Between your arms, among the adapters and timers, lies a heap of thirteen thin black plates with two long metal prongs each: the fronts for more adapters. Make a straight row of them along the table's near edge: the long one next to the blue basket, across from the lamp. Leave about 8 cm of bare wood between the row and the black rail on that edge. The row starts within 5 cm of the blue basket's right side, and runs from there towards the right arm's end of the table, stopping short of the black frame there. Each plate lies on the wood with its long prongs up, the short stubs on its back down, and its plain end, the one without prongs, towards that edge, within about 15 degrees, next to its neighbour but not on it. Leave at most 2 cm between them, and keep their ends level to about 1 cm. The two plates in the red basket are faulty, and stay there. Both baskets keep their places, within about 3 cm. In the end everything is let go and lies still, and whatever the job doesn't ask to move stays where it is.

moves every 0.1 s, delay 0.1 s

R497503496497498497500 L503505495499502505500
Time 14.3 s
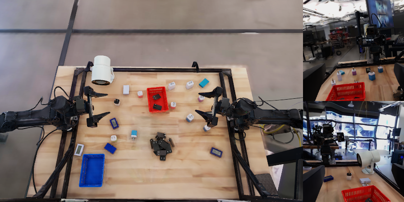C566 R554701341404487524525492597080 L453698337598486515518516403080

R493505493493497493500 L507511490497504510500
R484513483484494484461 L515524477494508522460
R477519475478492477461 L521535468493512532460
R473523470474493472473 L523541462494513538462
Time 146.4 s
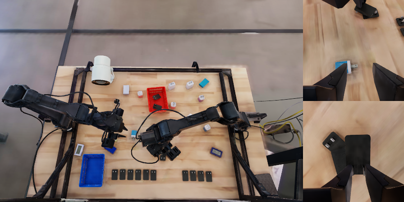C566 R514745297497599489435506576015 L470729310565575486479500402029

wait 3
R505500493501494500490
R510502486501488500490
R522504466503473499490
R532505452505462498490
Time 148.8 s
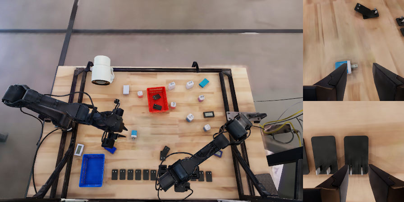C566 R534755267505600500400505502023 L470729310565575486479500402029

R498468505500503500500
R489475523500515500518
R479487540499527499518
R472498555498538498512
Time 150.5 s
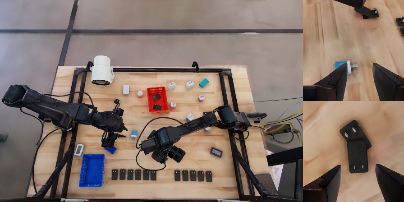C566 R520749294507600497420508559041 L470729310565575486479500402029

R502522501502496499500
R502519500
R501513500
R500509500
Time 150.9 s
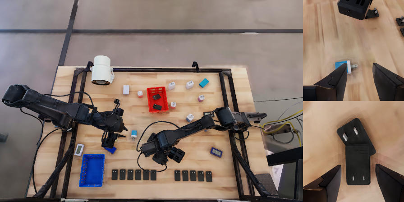C566 R521757294508600499417507556041 L470729310565575486479500402029

R500504500500500500483
R500502500500500499483
R500500500500500500489
R500500499500500500495
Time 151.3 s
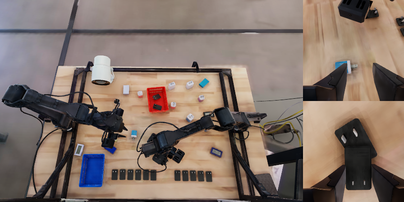C566 R521758294508600499417507556029 L470729310565575486479500402029

R500500500500499500495
R500500500500500500495
R500497499500500500505
R500494500
R499481500
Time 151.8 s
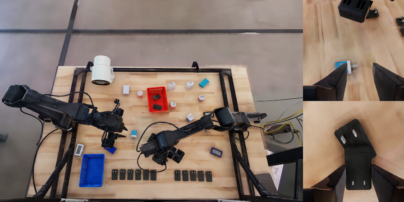C566 R521757294508600499417508556029 L470729310565575486479500402029

R499471500
R499471501
R499479501
R500489500
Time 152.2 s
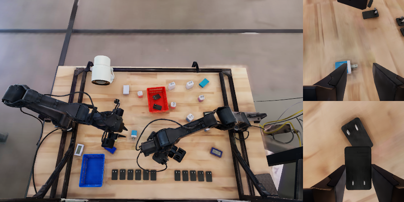C566 R521747295509600499417508556029 L470729310565575486479500402029

R500495500
hold
hold
R500497499498494504500 L505499497506505497500
R500495498497488509500 L509498494512510495500
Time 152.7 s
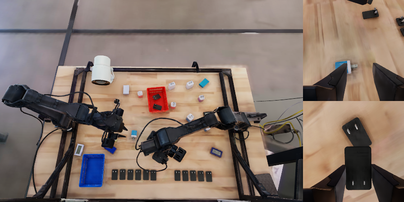C566 R521746295507600498416507554029 L471729310565575486477502403029

R501490495495471520500 L521493488527522489500
R501484492493459528500 L530490482538532485500
R501481491497452535500 L535489478546537483500
R500480491500453537500 L536489479548536483500
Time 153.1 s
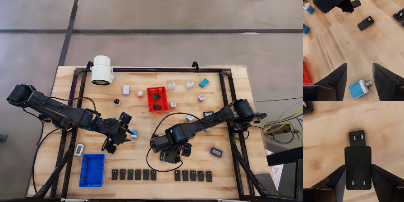C566 R521740292477596485403478507029 L482726303573567490446549432029

R501480491506454540500 L535489478549533484500
R501480490509456542500 L535489478550531484500
R501479491514459544500 L535489478550529485500
R502479491517462545500 L536489479551527486500
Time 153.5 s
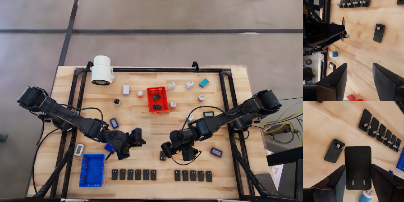C566 R521732288441574467444433451029 L496722295583555495445583508029

R502479491521467547500 L535489479551525487500
R502478491522471548500 L534490479550523487500
R502484494517481536500 L525493485537516491500
R501490497511489523500 L516496491524509494500
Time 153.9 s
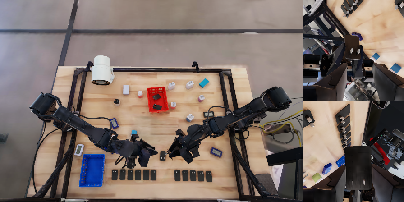C566 R521724284421540453514437423029 L509718287590543498472562573029

R500495499505496510500 L507498496509503498500
R501499499502498503500 L502499499503501499500
R500500500
hold
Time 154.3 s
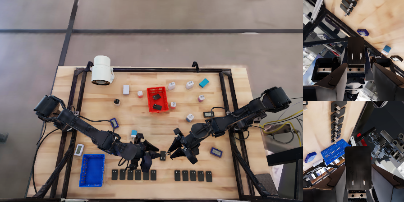C566 R522723284421536451521442422029 L511718286591541498475557578029

hold
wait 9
L504500500
L508501500
L517502499500500498500
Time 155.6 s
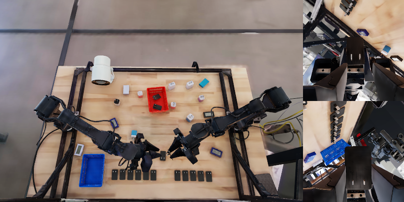C566 R522723284421536451521442422029 L512718287591541499475557578029

L523504498
L520506499
L516503499
L510504499
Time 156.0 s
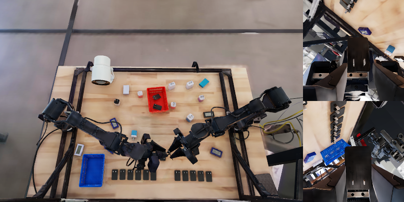C566 R522723284421536451521442422029 L519720286592540499476557578029

L506502499
L502501499500500499480
L501501499500500499480
L501500500500500500486
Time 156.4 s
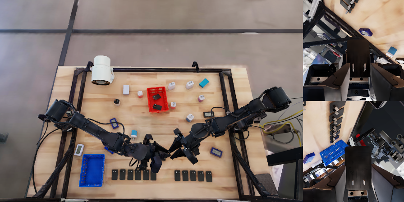C566 R522723284421537451522442422029 L521721286592539498477558578015

L501500501500499500495
L501500501500499500495
L500500501500500500495
R500500500500501501516 L500499500500500500504
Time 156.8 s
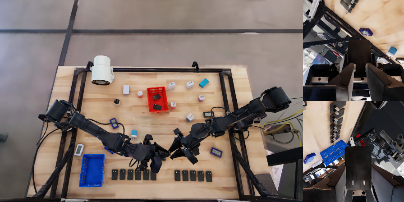C566 R522723284421537451522442422029 L521721286592540498476558578014

R500500501500501501516
R500500501500500500511
hold
hold
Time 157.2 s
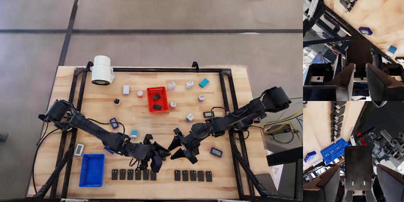C566 R522723284420536451521442422043 L522721286592540499476558578014

hold
hold
R505499502 L497502499
R508496504 L495503497
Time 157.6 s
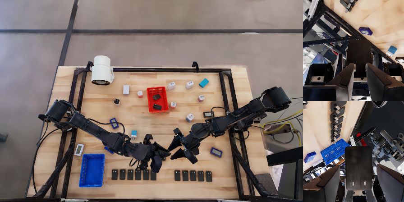C566 R522723284420536451522442422043 L521721286592540499476558578014

R517495510495503495500 L493510492494502507500
R525495515490506491500 L492516488487504514500
R527500518478516478487 L494523486478504525500
R526505517468523469487 L495526483473503532500
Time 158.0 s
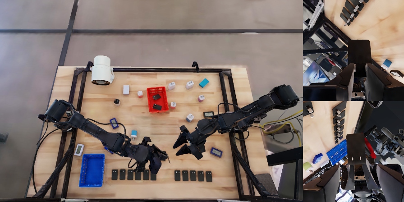C566 R531721289421540454506430429039 L519727282583554488468565569014

R525507517462530465491 L496528483470499537500
R524507518463533465500 L496530483470496539500
R525506518464535467500 L496529483470492542500
R525507518464537468500 L495528483471489544500
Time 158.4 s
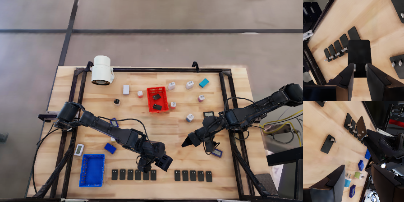C566 R541724297427558464444419483031 L517738275547580463429559537014

R525507518466540470500 L495526483473486545500
R525507518467541470500 L495526484474484546500
R524506518469543473500 L496519489481487534500
R525507518471545474500 L497512492488492522500
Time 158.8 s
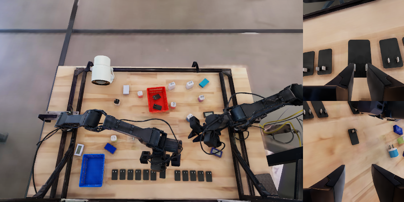C566 R551727304437573475428456553031 L514748269509580440401514503014

R525506517473546476500 L499506496495497509500
R525506517475547477500 L499502498499499504500
R518504511483534485500
R511502508490521491500
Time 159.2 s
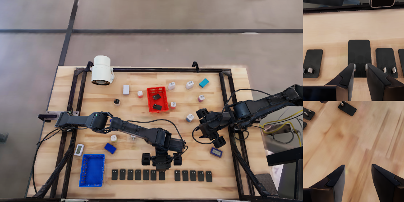C566 R560729311449585485468498595031 L514749268505578438400507501014

R504501504496508496500
R501500501499503499500
hold
hold
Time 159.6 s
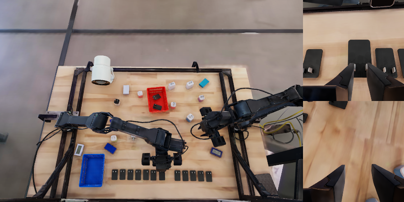C566 R561729311450586486474501597031 L514749268505578438400507501014

hold
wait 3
R507498500 L500503501
R514495500 L500506500
R530490499 L500513501502500499500
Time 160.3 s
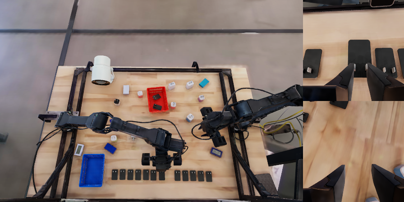C566 R564728311450586486474501597031 L514750268505578438400506501014

R542486498 L501518500
R532488499 L500517500
R517493500 L500511500501500500500
R505497501 L500506501
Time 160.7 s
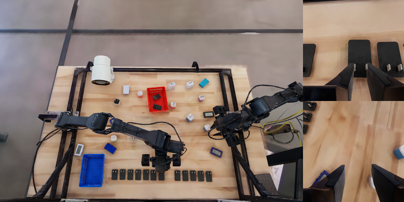C566 R576724311450585486474501597031 L514756268505580440400507501014

L501504501
L500502500500500500514
L500501500500500500509
L500500500500500500505
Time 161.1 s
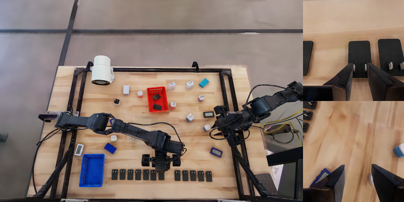C566 R576724311450586486475501597031 L514757268505580440400507501024

hold
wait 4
R492502497497506497500 L500495502
R485505493494512494500 L500489503
R471510487490524490500 L498476507500498500500
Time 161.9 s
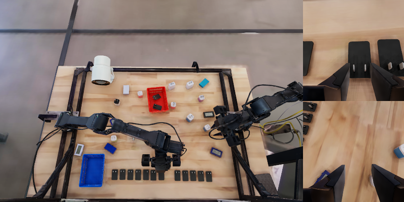C566 R574724311450586486479503598031 L514756269505580440400507501023

R461513483488532486500 L495467511501497500500
R456514481487537485500 L483470521503487501507
R456517480488538485500 L472478529505477503507
R455515479490539486500 L464485535504469503505
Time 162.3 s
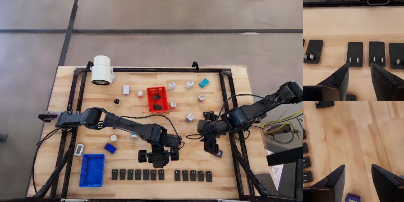C566 R557731303466594493532519593031 L508744276513583445401506485029

R454515480491539486500 L462484537503465501500
R454515481493540487500 L459485538501463499500
R455515480494540488500 L458487538499462499500
R455515480496541489500 L459485538496461497500
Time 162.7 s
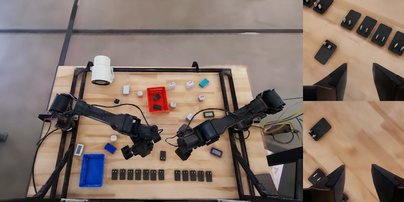C566 R539737294481598498579516559031 L491737291537584461421507440029

R456515480498541489500 L459485539494461496500
R456514480500541490500 L459486538491462494500
R457514482501540490500 L460486537489463493500
R469510486501528493500 L471490528491472495500
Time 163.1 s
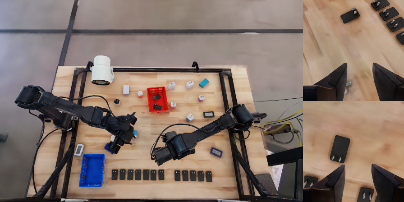C566 R521743286496600505600503507031 L475731305560578479463504407029

R482506492500517496500 L481494518494482497500
R493503496500507498500 L491497507498493498500
R496501499 L497500502
hold
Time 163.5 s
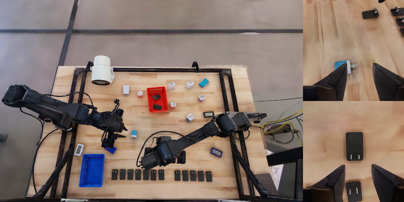C566 R517745284502600506600499491031 L470729310565575486479500402029

hold
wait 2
R500505500
R499510499501499501500
R499518500
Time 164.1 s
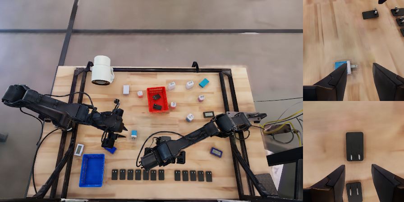C566 R517746284501600506600499491031 L470729310565575486479500402029

R498524500
R499523501
R499518501
R499512501
